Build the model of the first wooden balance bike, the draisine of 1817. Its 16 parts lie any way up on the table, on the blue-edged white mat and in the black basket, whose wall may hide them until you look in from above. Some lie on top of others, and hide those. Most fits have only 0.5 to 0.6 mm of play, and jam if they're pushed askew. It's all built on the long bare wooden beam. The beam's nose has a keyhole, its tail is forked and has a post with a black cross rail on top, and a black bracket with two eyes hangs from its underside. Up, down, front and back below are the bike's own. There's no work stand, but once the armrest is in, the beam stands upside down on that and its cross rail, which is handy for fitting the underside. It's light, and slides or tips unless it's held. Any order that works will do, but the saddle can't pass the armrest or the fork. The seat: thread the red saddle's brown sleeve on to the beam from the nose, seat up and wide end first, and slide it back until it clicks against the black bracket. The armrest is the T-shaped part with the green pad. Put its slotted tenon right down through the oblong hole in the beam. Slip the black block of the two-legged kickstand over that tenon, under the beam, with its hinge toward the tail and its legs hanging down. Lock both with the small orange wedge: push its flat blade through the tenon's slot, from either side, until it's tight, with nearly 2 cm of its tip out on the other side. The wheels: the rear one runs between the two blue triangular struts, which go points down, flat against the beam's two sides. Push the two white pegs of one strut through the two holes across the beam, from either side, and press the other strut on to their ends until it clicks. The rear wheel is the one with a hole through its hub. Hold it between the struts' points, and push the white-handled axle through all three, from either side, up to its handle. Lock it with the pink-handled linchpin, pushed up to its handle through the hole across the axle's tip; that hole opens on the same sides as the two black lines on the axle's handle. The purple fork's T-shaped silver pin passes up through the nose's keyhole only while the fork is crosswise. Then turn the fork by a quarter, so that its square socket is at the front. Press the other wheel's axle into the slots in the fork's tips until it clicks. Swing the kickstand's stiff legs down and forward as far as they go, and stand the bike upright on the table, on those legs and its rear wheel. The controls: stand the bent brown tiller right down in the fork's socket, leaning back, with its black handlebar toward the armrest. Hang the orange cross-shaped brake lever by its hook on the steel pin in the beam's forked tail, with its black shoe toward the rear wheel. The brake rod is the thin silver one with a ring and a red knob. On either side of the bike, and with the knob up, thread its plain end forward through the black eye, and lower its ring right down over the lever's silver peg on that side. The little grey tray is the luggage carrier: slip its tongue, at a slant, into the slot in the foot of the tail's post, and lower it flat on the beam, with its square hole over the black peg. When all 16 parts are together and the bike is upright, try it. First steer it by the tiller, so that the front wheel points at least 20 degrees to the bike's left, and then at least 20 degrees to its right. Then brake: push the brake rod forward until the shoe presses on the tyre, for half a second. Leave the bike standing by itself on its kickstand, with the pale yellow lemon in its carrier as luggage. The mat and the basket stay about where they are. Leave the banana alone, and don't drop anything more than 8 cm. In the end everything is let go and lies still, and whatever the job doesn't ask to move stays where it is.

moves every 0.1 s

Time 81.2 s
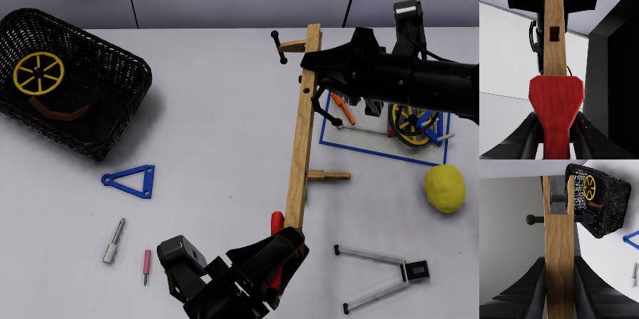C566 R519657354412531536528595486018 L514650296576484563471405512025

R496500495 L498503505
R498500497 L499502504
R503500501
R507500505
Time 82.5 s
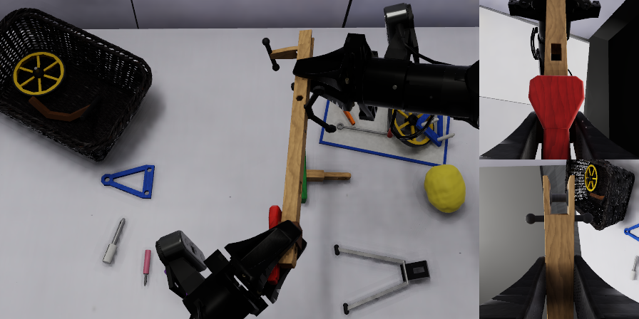C566 R517657352411531534529595487018 L513651299575485564471405512025

R502500503 L500502515
L500502518
R496500497 L500501514
R493500495 L499500515
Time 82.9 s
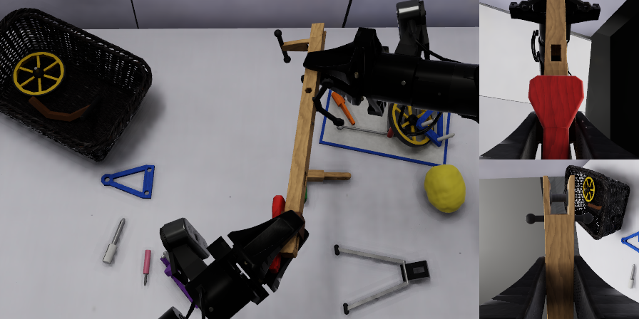C566 R520657354413531537529595487018 L514651301577485562472405512025

R491500494499497501490 L499500516
R491500493499497501490 L499500518
R491500492499496501490 L498501515
R492500493499496500490 L498501515
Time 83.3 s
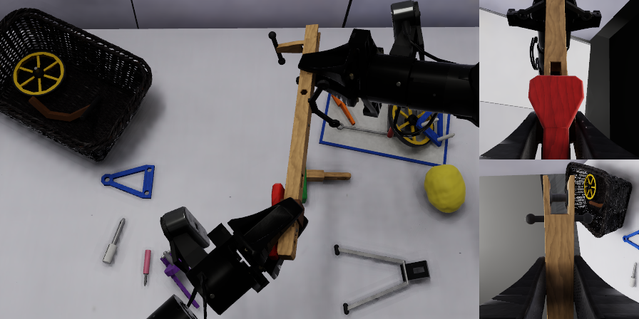C566 R517657352411531533528595488018 L514652306575485564471405512025

R498500496 L499501512
R504500502 L501501511
R506500505 L502501509
R506500505 L502501506
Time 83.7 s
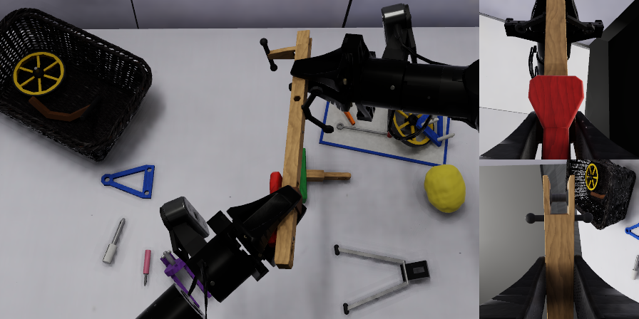C566 R516657351411531532528595487018 L514652308575485564471405512025

R505500505 L502501503
R504500504 L501501502
R503500503 L501501502
R503500503 L500501502
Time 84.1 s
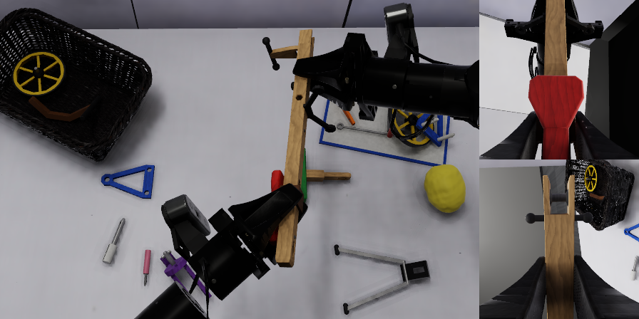C566 R517657352411531533529595487018 L514652309575485564471405512025

R502500503 L500501501
R502500502
R501500502
R501500502
R501500502
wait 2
L500501509500501500490
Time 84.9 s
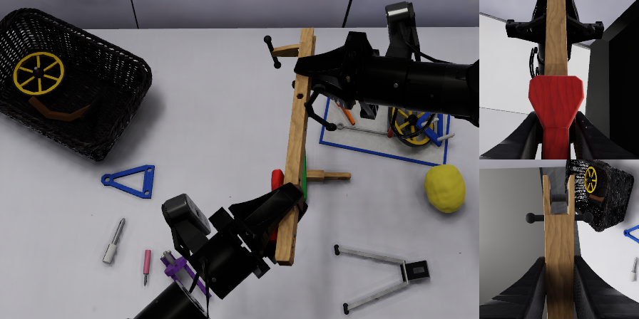C566 R517657352411531533529595487018 L514652309575485564471405512025

L500501517501502499490
L501502524
R496500496 L501501527
R493499492 L499500522
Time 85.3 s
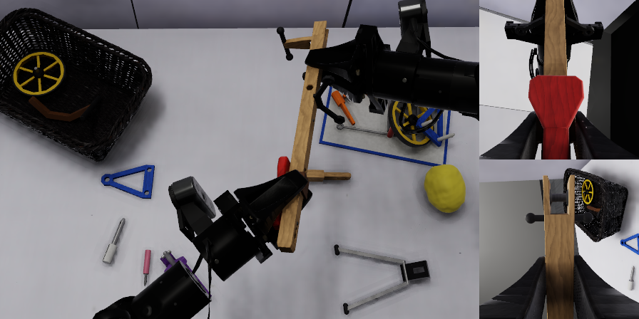C566 R521658355413532538529595486018 L516652314578485561472405513025

R489498489500496501490 L498500523
R491498490500496501490 L498500522
R496498493 L500499520
R501498498 L501499512
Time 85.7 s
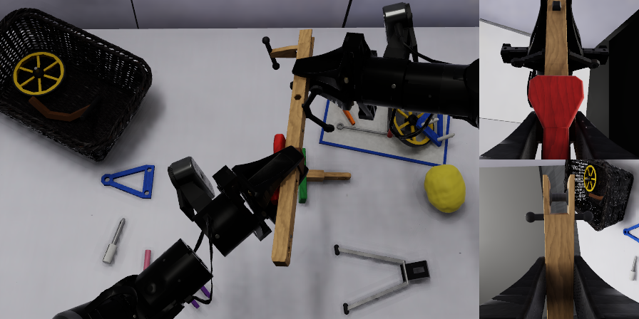C566 R516658352411532532529595487018 L515653321576485563471405513025

R503499502 L502499508
R504500504 L501499508
R504500504 L501499509
R503499504 L502499510
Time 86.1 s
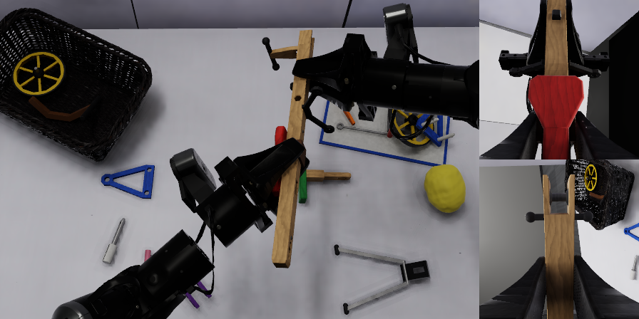C566 R517657352411531532529595487018 L516653323576485563471405513025

R503500504 L502499510
R502500503 L501499509
R502500503 L500499506
R501500502 L500499503
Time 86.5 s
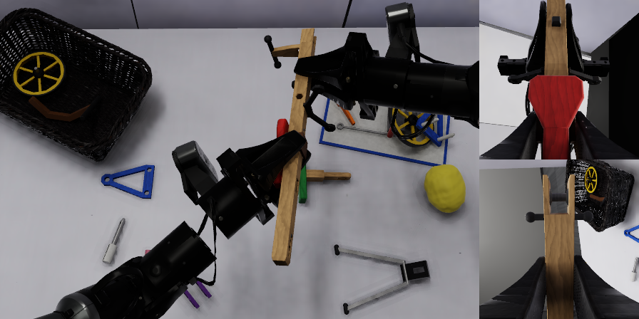C566 R517657352411531533528595487018 L516653325576485563471405513025

L500499502
hold
hold
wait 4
L500500504500501500490
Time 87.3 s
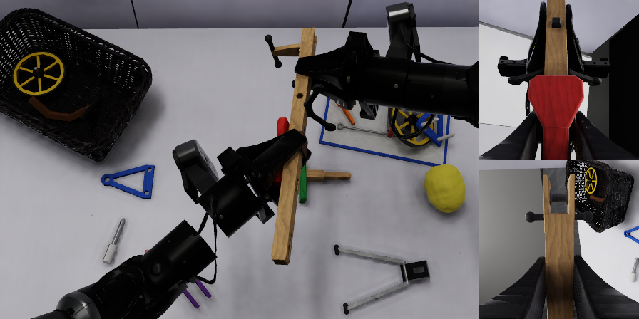C566 R517657352411531534528595487018 L516653326576485563471405513025

L500501508501503501490
L500501512
L500501513
L500501514
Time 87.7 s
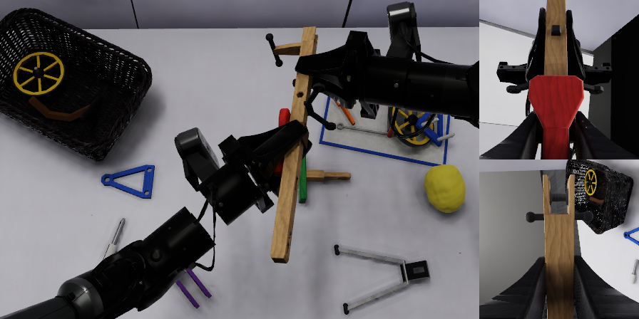C566 R517657353411531534528595487018 L517654329578485560472405513025

L500501513
R499500498 L500502511
R499500498 L500502510
R499500498 L499501509
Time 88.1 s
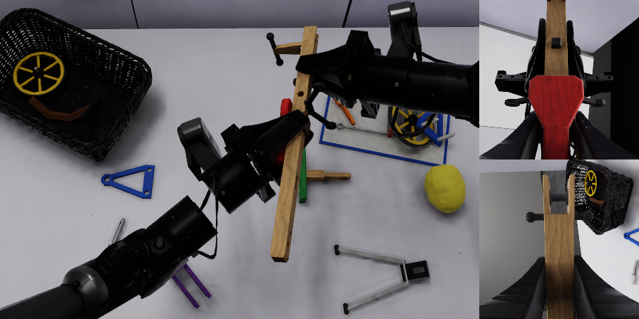C566 R518657353411531535528595487018 L517654333578485560472405513025

R499501498 L499501508
L499501509
L499501510
L499501508
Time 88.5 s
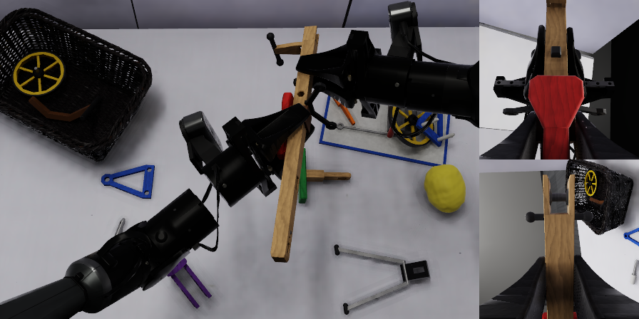C566 R518657353411531535528595487018 L518654335579485560472405513025

L498501506
R498500498 L498501504
R498500498 L498501503
R499500498 L498501503
L498501503
L498501503
L498501503
L498501502
L498501502
L498501502
L498501502
L498501502
L498501502
L498501502
L498501502
L498501502
L499501501
L499501501
L499501501
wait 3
L499501502
L499501504
L499501505
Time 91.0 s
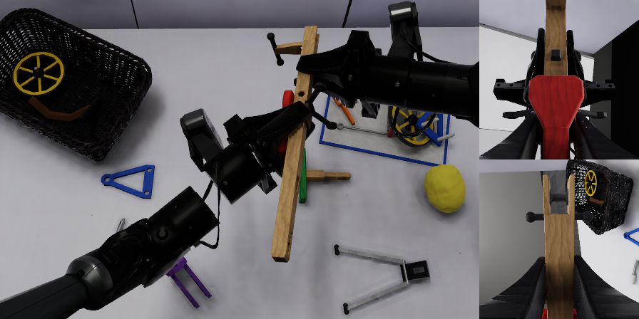C566 R518657353411531535528595487018 L518654335579485560472405513025

L499501506
L499501505
L498501504
L498501504
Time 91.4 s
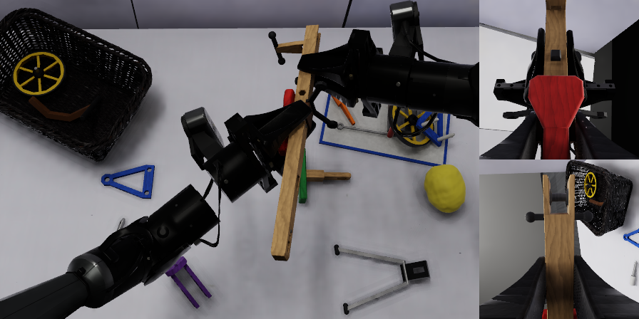C566 R518657353412531535528595487018 L518654336579485560472405512025

L498501504
L498501504
L498501504
L498501504
L498501504
L498501504
L498501504
L498501504
L498501504
L498501504
L498501502
L499501501
R499500499499500500515
R499500499499500500515
R499500499499500500513
R501503507501503499500 L508493490502504499490
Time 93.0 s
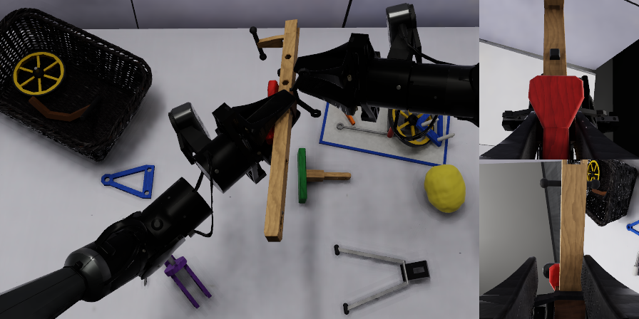C566 R517656350410530531528595487032 L514657341575488565473405514025

R503504509501504499500 L513491484503506499490
R503504510501504499500 L511489485504505498490
R503504508501503499500 L508490488503504498490
R502503507 L505490492503503498490
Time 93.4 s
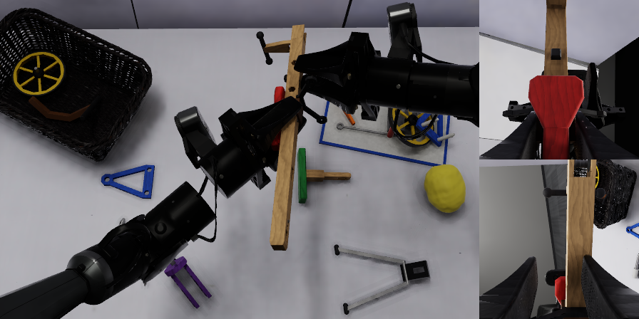C566 R517656351411530533528595487032 L516657339577488563473405515025

R501503505 L504490493503502498490
R501503503 L503490494503502499490
R501503503 L503491495503502499490
R500503502 L503492495503502499490
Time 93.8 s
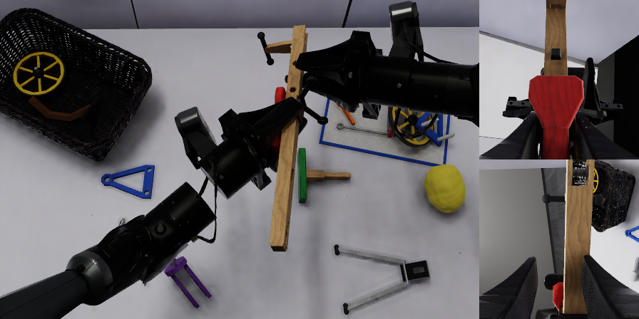C566 R518656352411531534528595488032 L516657338577488563473405515025

R500502501 L503493496
R499502501 L502493497
R499502500 L502494497
R498502500 L502495498
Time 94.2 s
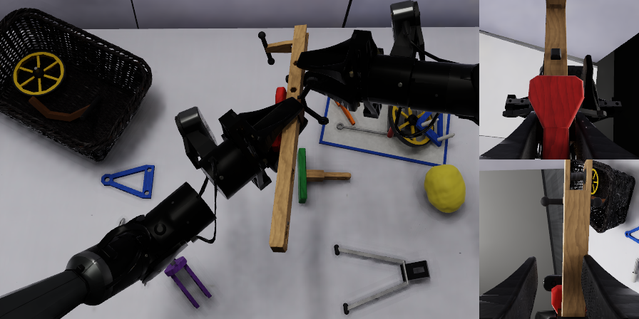C566 R518656352411530534528595488032 L516656338577487562473405514025

R498502500 L502495498
R499502500 L502495498
R499502499 L502496498
R498502499 L502496498
R499502499 L502496498
R499502499 L502496498
R499502499 L502496498
R499501499 L502496498
R499501499 L501497499
L501497499
L501497499
L501497499
L501497499
L501497499
L501498499
R499502499 L501498499
R499502499
R499502499
R499502499
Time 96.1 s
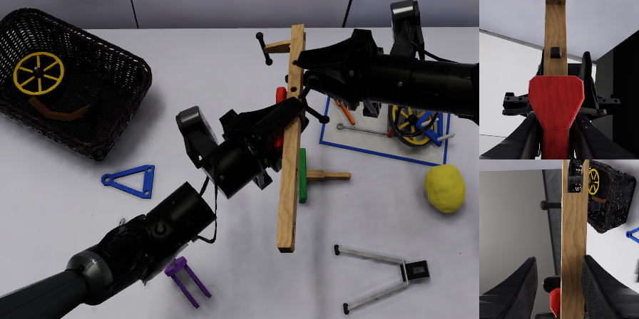C566 R518656352411530534527595488032 L516656338577487562473405514025

R499502499
R499502499
R499502499
R499502499 L498501501
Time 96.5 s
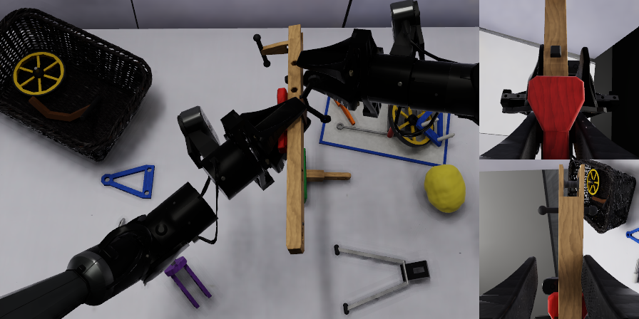C566 R518656353411530534528595488032 L517655337578486561472405513025

R499502499 L498502502
L498503502
R505496501 L490516513495495503490
R506496502 L487516516494494502490
